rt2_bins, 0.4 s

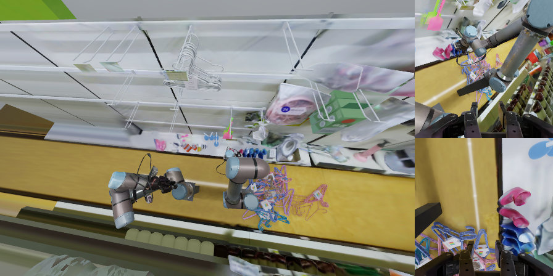R 355 -192 594, 1 -30 -96, 99 -10 4, 37. L 53 253 1131, 0 -71 -71, -51 -61 61, 36. Camera 81 2 1898, 37 10 -92, 11 -99 -6

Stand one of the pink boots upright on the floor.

0 114 101 64 195 153 67 147 128 128 128 128 128 128 148
